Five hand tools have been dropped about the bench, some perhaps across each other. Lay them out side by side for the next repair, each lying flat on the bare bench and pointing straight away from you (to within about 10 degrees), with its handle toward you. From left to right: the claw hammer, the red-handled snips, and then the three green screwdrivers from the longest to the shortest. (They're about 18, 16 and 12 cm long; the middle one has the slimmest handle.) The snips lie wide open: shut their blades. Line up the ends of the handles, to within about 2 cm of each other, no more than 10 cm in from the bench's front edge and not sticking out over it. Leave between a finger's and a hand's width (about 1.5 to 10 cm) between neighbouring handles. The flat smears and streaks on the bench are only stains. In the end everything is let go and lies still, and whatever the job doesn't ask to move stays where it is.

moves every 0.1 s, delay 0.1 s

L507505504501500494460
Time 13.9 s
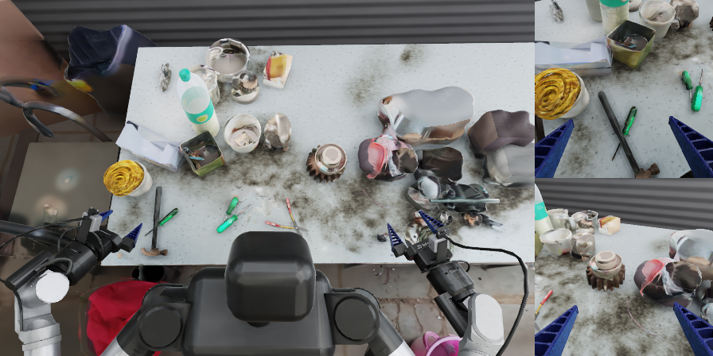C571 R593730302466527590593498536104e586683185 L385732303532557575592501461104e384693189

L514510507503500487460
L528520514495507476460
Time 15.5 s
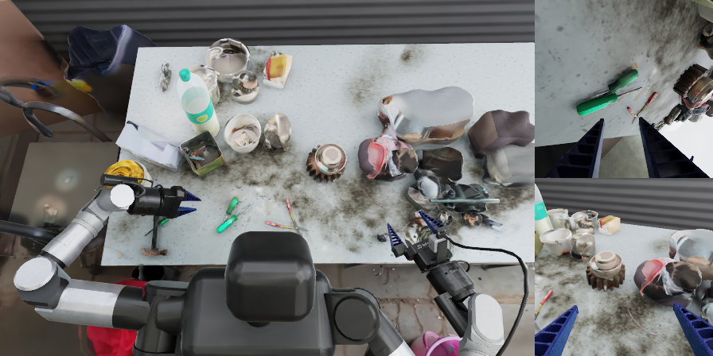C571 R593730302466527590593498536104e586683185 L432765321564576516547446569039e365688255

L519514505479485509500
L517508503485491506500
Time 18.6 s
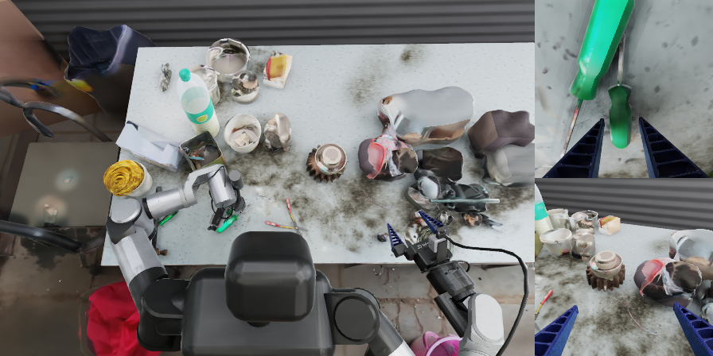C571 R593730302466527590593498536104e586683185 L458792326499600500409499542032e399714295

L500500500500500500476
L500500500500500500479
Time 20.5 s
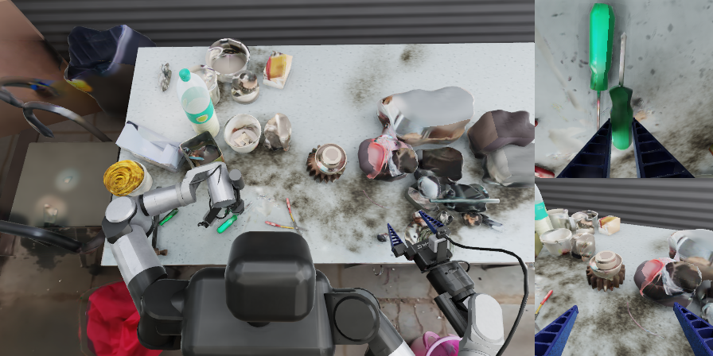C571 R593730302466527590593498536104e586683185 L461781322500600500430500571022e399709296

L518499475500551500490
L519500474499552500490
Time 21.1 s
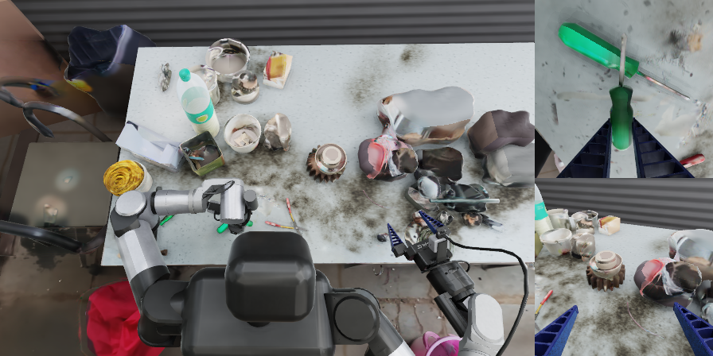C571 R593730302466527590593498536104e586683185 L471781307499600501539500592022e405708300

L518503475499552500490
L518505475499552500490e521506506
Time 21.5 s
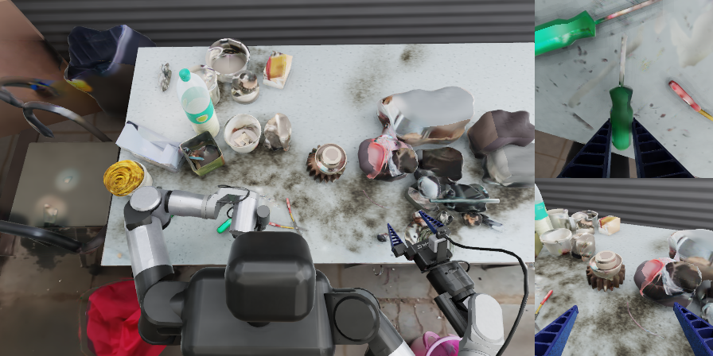C571 R593730302466527590593498536104e586683185 L479783296500600500593500536022e414709303

L510523485500531500490
L504520492500515500490
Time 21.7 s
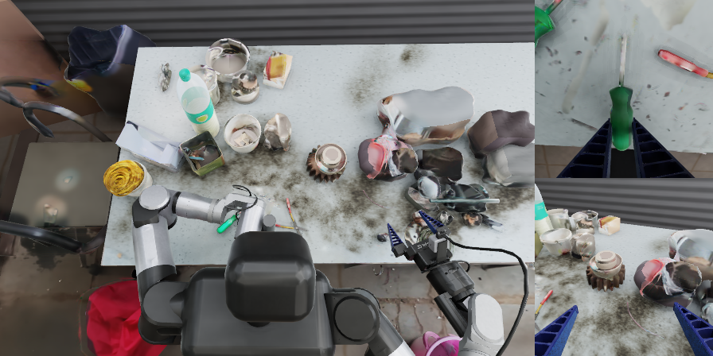C571 R593730302466527590593498536104e586683185 L482786292500600500600500508022e417710303

L501514496500503500490
L500508499500500500514
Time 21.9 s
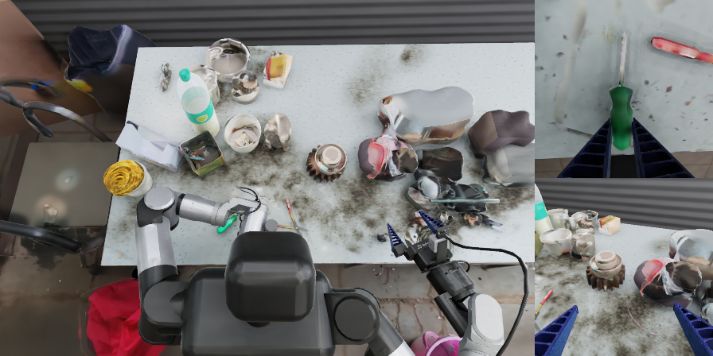C571 R593730302466527590593498536104e586683185 L482790291500600501600500500022e419712303

L501505499499500500514
L501503500500500500511
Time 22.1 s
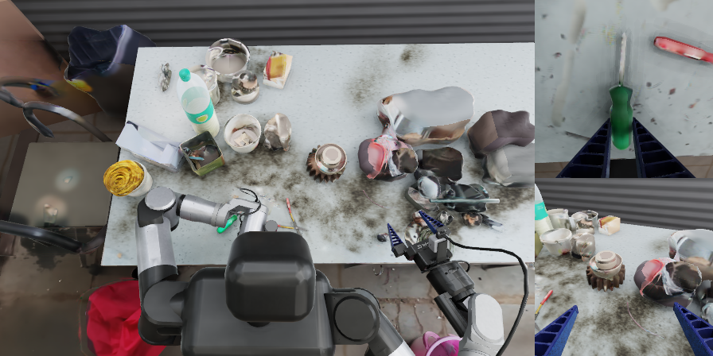C571 R593730302466527590593498536104e586683185 L482791291500600500600500500028e419713303

hold
hold
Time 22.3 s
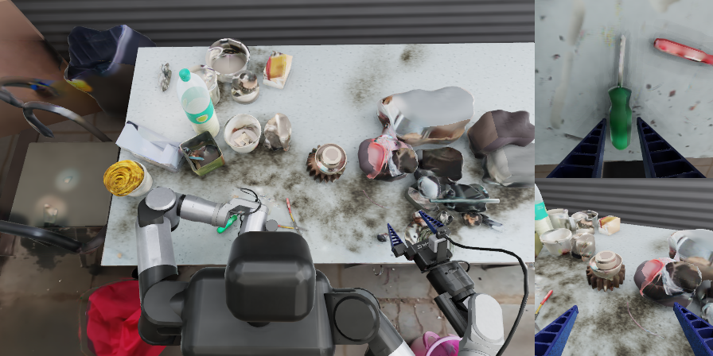C571 R593730302466527590593498536104e586683185 L482792291500600500600500500035e419713303

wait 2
L500491500
L500483500500501500500
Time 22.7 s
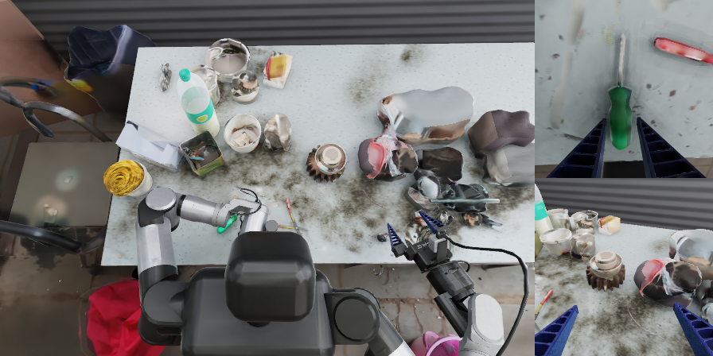C571 R593730302466527590593498536104e586683185 L482791291500600500600500500035e419713303

L489469508500510500500
L478459514500518500500
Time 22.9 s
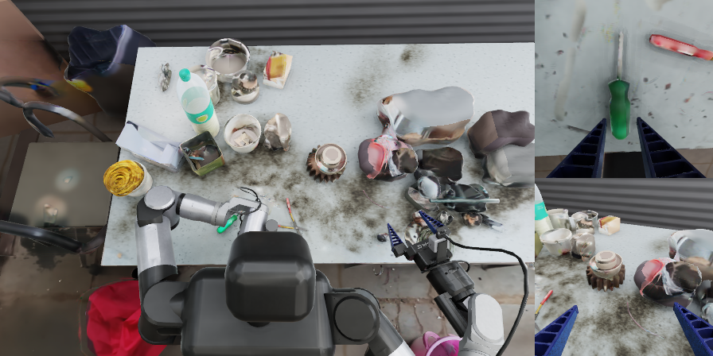C571 R593730302466527590593498536104e586683185 L481787291500600499600500496035e418710303

L464473525501528500507
L453492530501538499507
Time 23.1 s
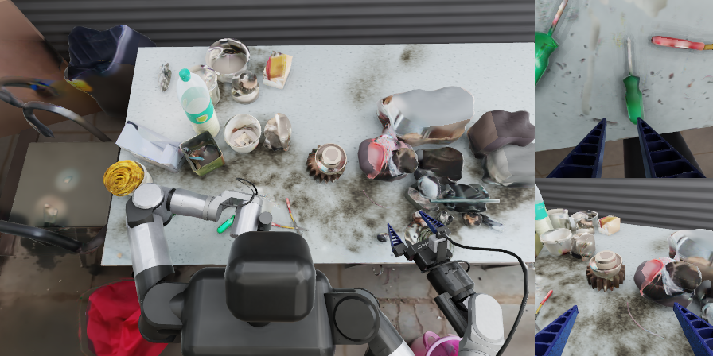C571 R593730302466527590593498536104e586683185 L476779295500600500598500479036e412704303

L451507528500537500500
L454514526500535500500
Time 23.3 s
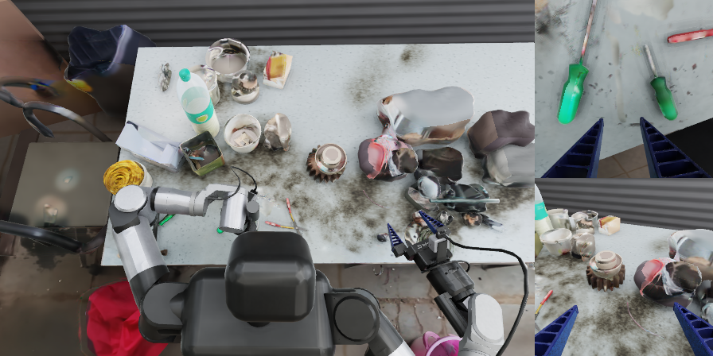C571 R593730302466527590593498536104e586683185 L466779301500600500587500451041e403700300

L467515518500522501500
L479512511500512501500
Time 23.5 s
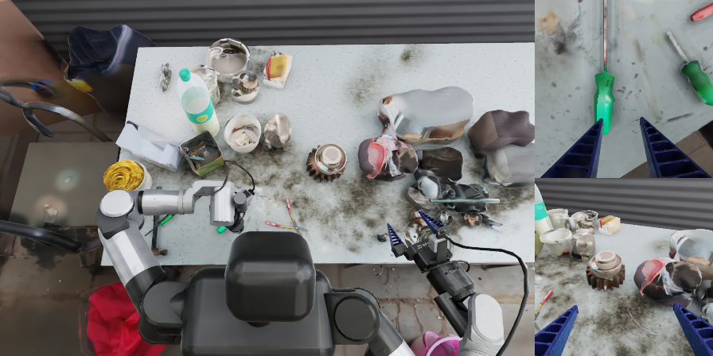C571 R593730302466527590593498536104e586683185 L457782306500600500573500432041e397699297

L492506504500506500500
L497502502e497505497
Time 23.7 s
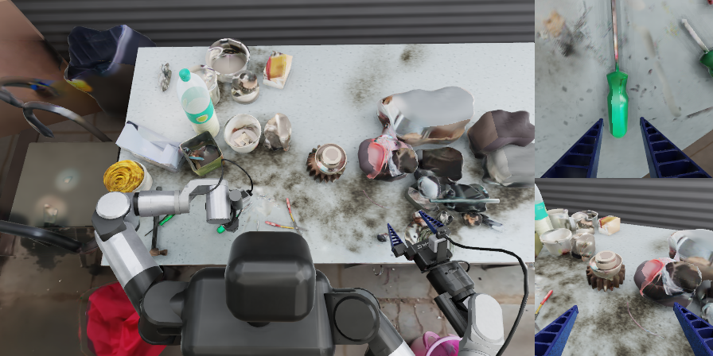C571 R593730302466527590593498536104e586683185 L454784308500600500568500426041e395699296

Le499505498
hold
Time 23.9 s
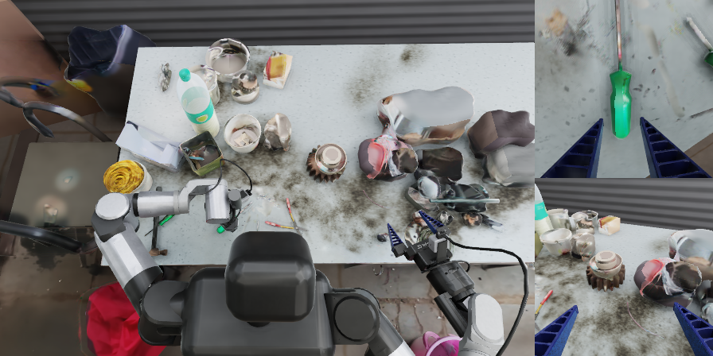C571 R593730302466527590593498536104e586683185 L454784308500600500568500426041e395700296

hold
hold
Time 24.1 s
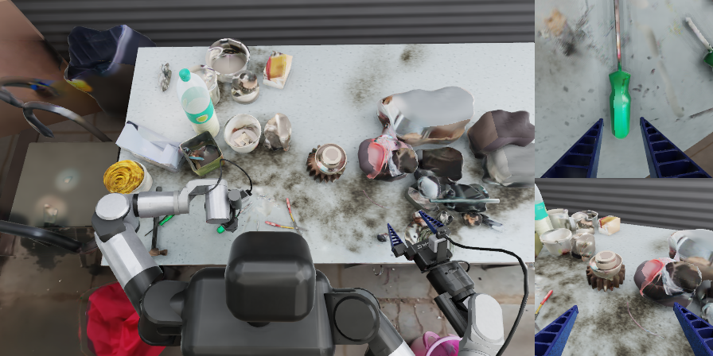C571 R593730302466527590593498536104e586683185 L454784308500600500568500426041e395701296

L499506500
L498512499
L499515498
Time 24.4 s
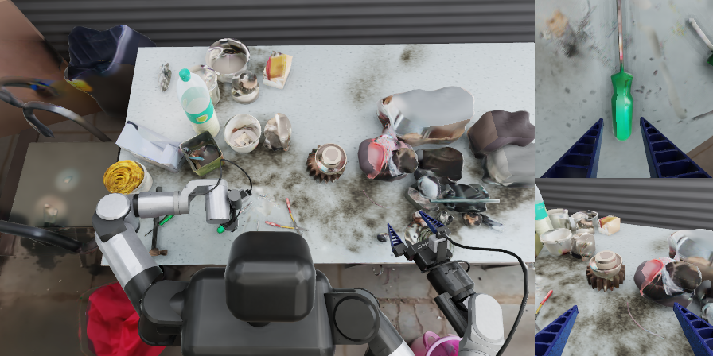C571 R593730302466527590593498536104e586683185 L454786308500600501568501426041e395701295

L500516499
L500513499
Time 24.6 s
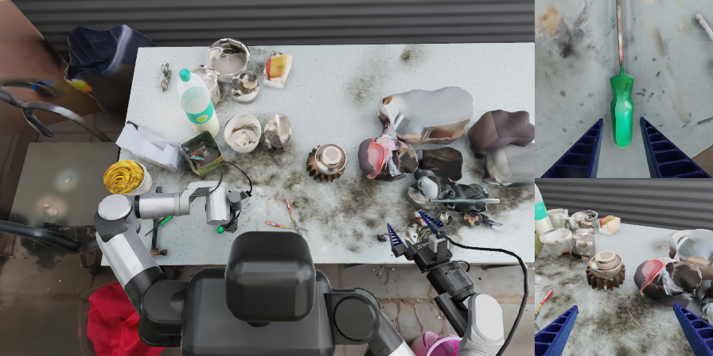C571 R593730302466527590593498536104e586683185 L453789308500600501568501426041e395703295

L500509498
L500505499499500500460
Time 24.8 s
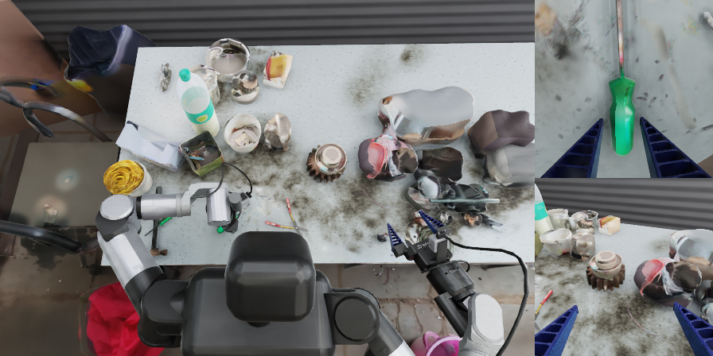C571 R593730302466527590593498536104e586683185 L453791308500600500568501426041e395704295

L500502499499500500460
L500501499500500500474
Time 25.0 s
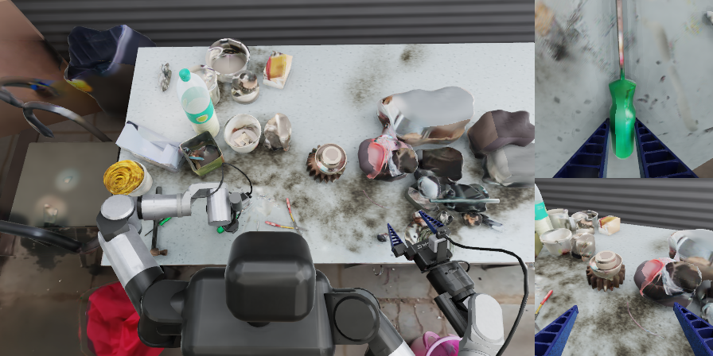C571 R593730302466527590593498536104e586683185 L453792308499600500567500426026e395705295

L501501499500500500476
L501500499500500500476
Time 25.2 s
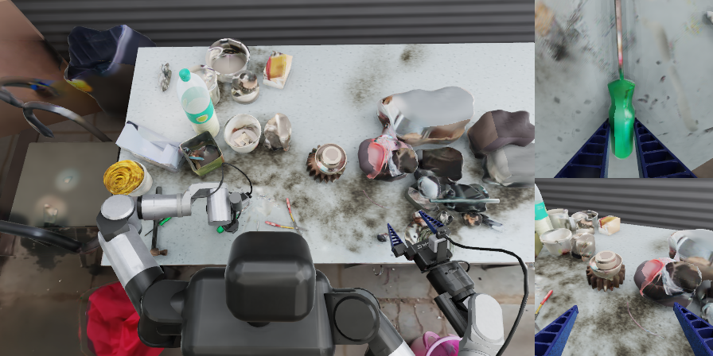C571 R593730302466527590593498536104e586683185 L453792308499600500567501426025e395705295

L500500499500500499476
L500493499
L500485499
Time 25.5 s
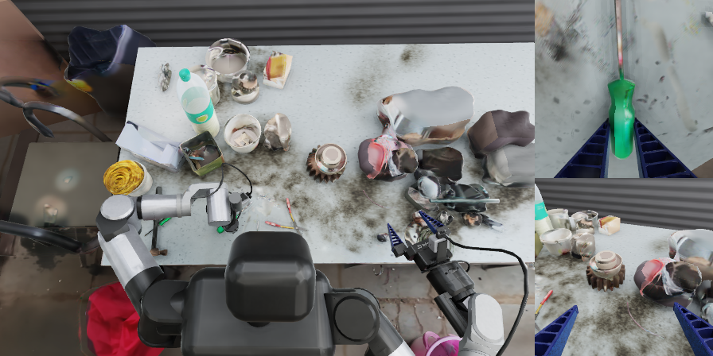C571 R593730302466527590593498536104e586683185 L453792307500600500567500426025e395704295

L501478502
L500475503
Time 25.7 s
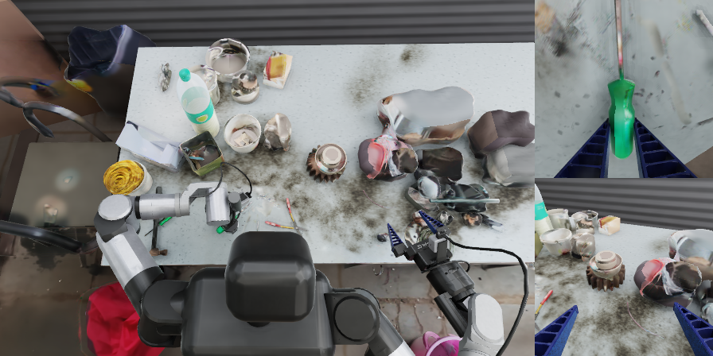C571 R593730302466527590593498536104e586683185 L453788307500600500567500426025e394703295

L500481502e499496500
L500488502e499500500
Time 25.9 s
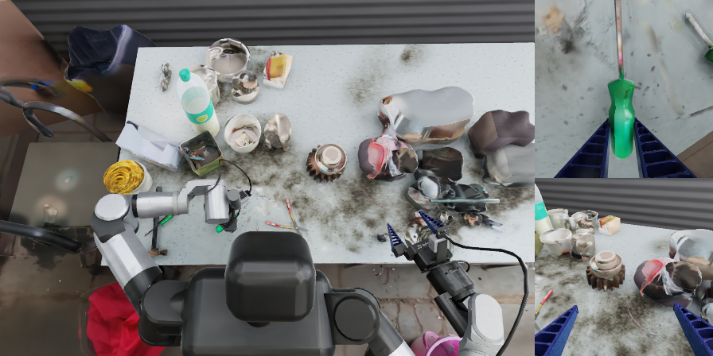C571 R593730302466527590593498536104e586683185 L453784307500600500567500426025e394701295

L501495500
L500498500
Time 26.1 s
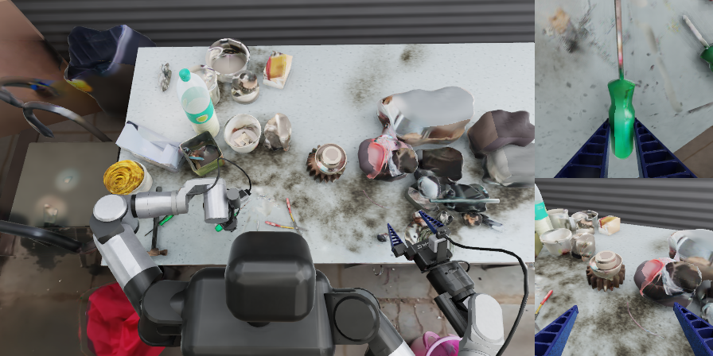C571 R593730302466527590593498536104e586683185 L453782308500600500567500426025e394701295

L500498501
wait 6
L500498496500494500490
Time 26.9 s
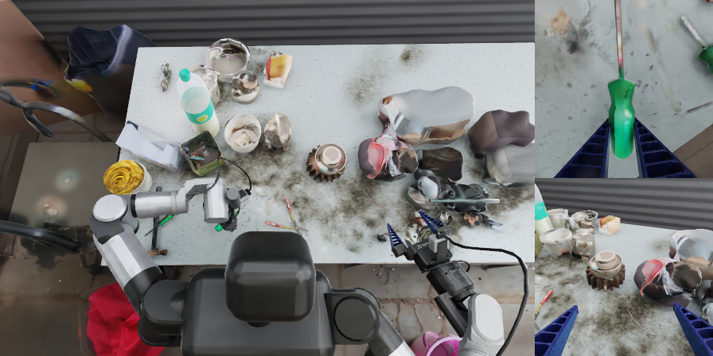C571 R593730302466527590593498536104e586683185 L454782308500600500567500426025e394700295

L499497492500488500490
L499498483499475500490
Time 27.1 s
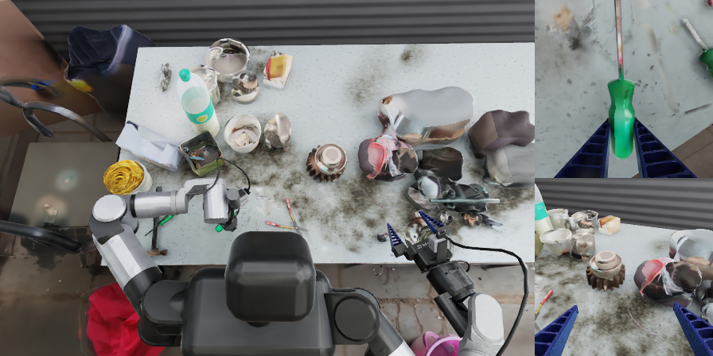C571 R593730302466527590593498536104e586683185 L453781307500600500572500431025e393700295

L499500475499463500490
L499506471500459500490
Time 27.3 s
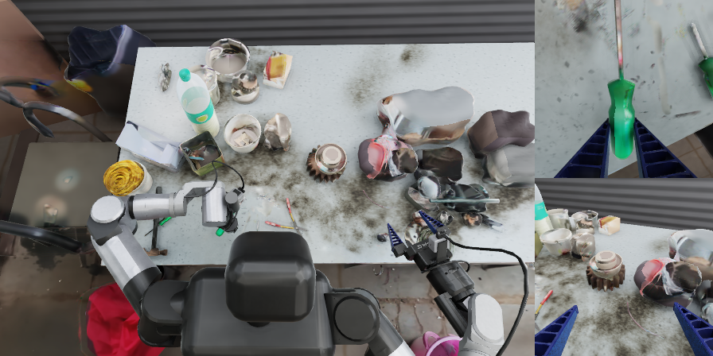C571 R593730302466527590593498536104e586683185 L453781303500600500587500450025e392701294

L499512470500457500490
L500520478499473500490e495523489
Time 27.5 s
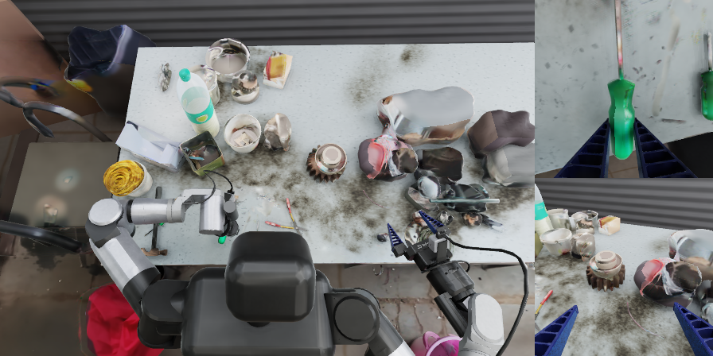C571 R593730302466527590593498536104e586683185 L453782297500600501598500481025e390703292

L500525488499489500490e498525491
L501519494500495500490
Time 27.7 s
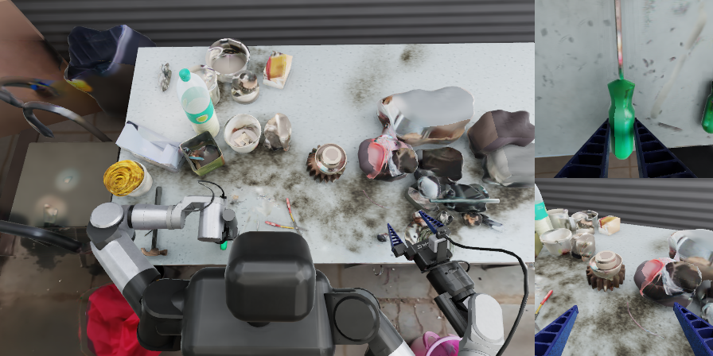C571 R593730302466527590593498536104e586683185 L452786294500600500600500497025e389707290

L500513497
L501508499500500499514
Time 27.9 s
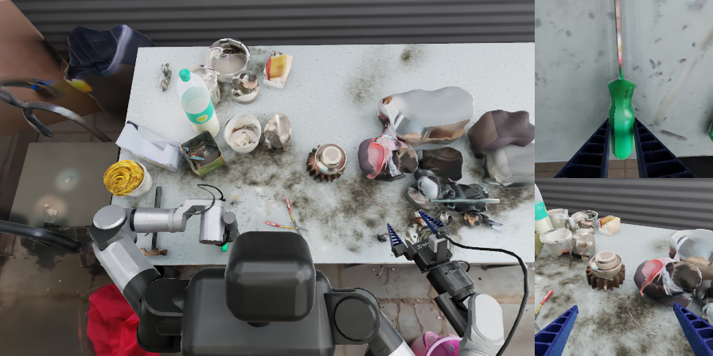C571 R593730302466527590593498536104e586683185 L452790293499600501600501500025e389710289

L501505499499501499514
L500503499500501500511
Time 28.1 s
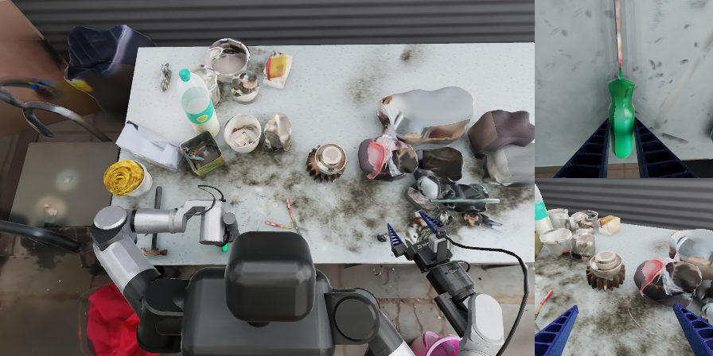C571 R593730302466527590593498536104e586683185 L453791293500600500600500499031e389711289

L500502499
hold
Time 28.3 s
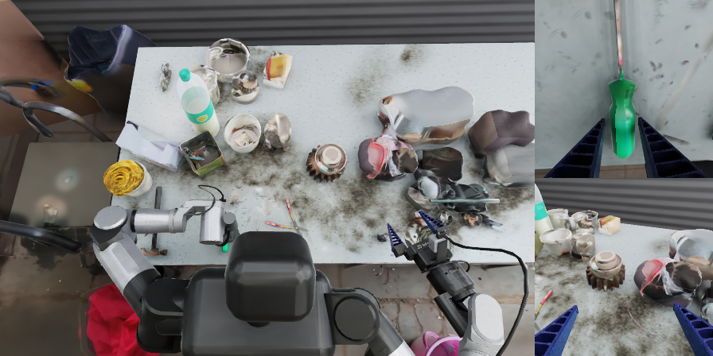C571 R593730302466527590593498536104e586683185 L452791293500600501600500499038e389711288

hold
hold
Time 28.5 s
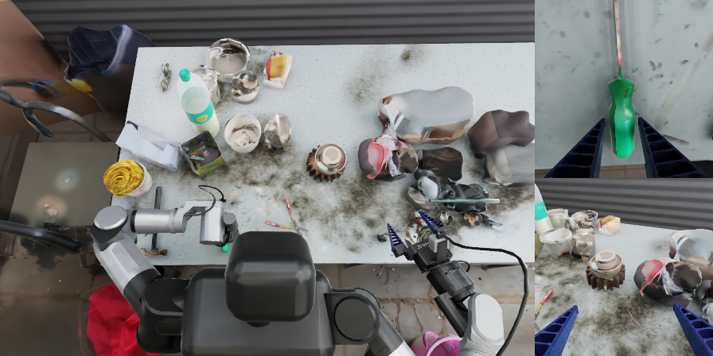C571 R593730302466527590593498536104e586683185 L453792293500600501600500499038e389711289

L500492499499501500500
L500484500500503500500
L503477504501520499500
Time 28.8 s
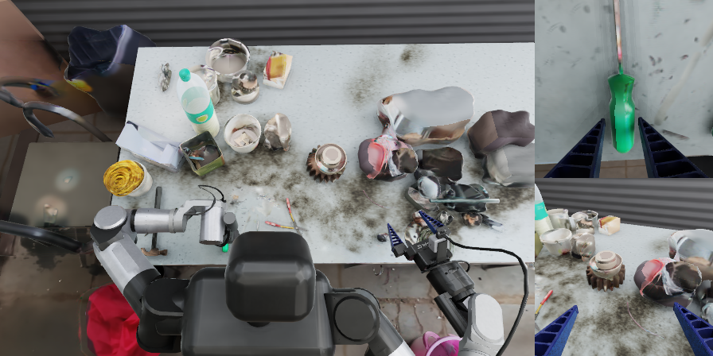C571 R593730302466527590593498536104e586683185 L452790292500600500600500498038e389710289

L505475503500536500500
L510483506501542500540
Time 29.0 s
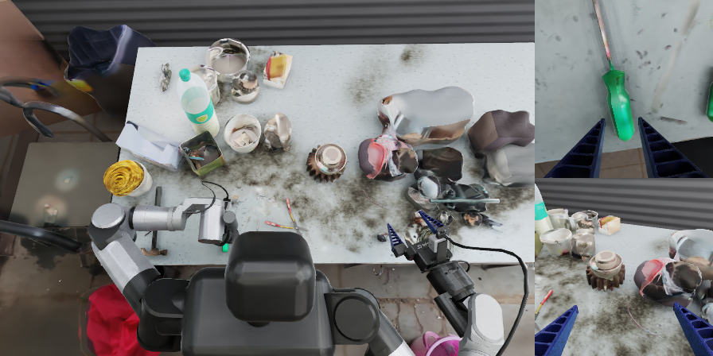C571 R593730302466527590593498536104e586683185 L453785293500600499597500478038e390707291

L515491507501546499540
L519497508500547500540
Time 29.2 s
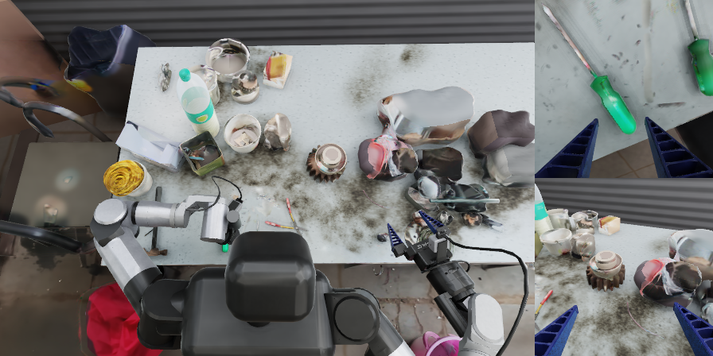C571 R593730302466527590593498536104e586683185 L456782294501600500584500446061e393705294

L523500511500546501531
L530502513500546500519
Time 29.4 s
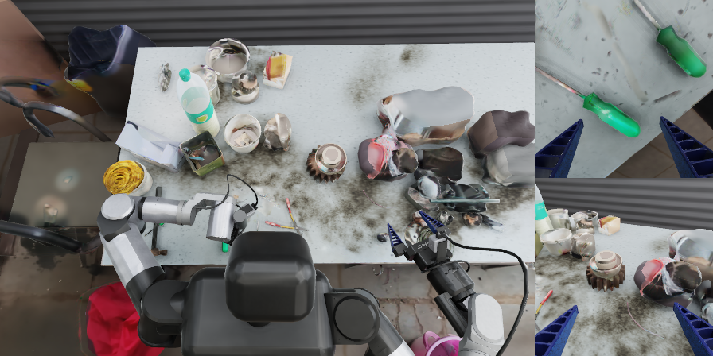C571 R593730302466527590593498536104e586683185 L460781296501600500559500420089e398704297

L535503515500546500507
L542504517500544500500
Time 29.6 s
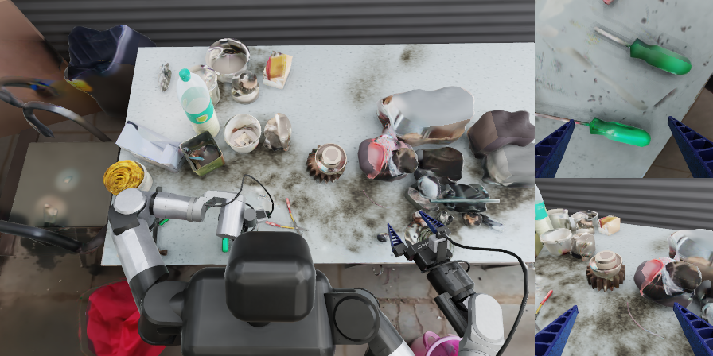C571 R593730302466527590593498536104e586683185 L467782298500600500527500404102e406705301

L547504519500543500500
L551505522500540500500
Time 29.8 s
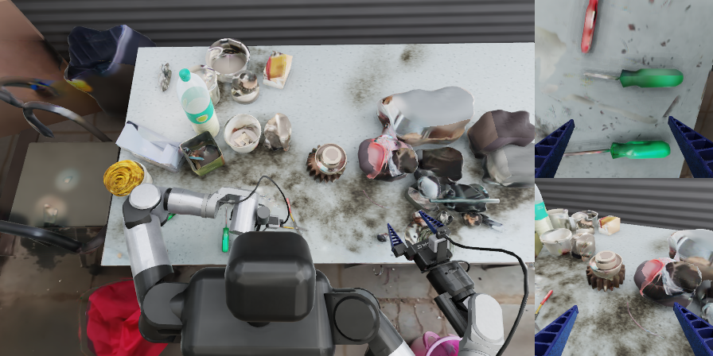C571 R593730302466527590593498536104e586683185 L476783301500600499493499400102e415705304

L554506524500537500500
L553507524501531500500e552506502
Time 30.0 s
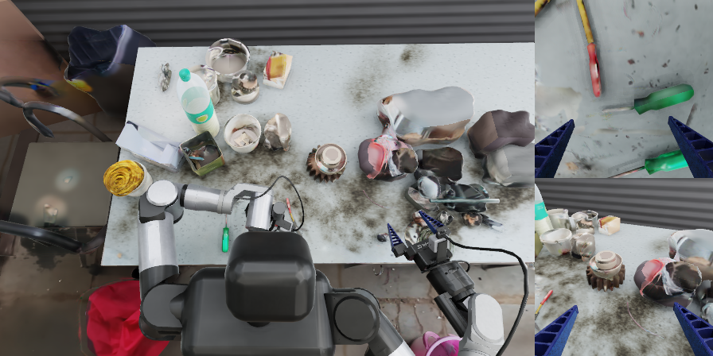C571 R593730302466527590593498536104e586683185 L487784305500600499463499407102e426705306

L551507523501526500500e550506497
L536504516500517500500
